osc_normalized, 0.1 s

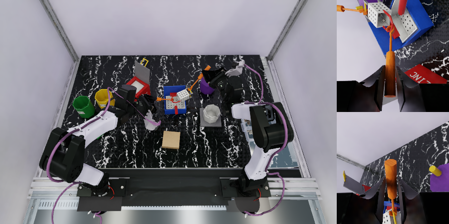R 492 -156 181, 94 34 -2, 22 -64 -73, 16. L 359 87 144, 42 -72 -55, -32 44 -84, 16. Camera -176 11 952, 51 1 -86, 0 -100 -1

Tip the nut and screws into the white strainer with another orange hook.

[-0.006, 0.007, 0.005, 0.000, 0.000, 0.000, 1.00, 0.000, 0.000, -0.015, 0.000, 0.000, 0.000, 1.00]
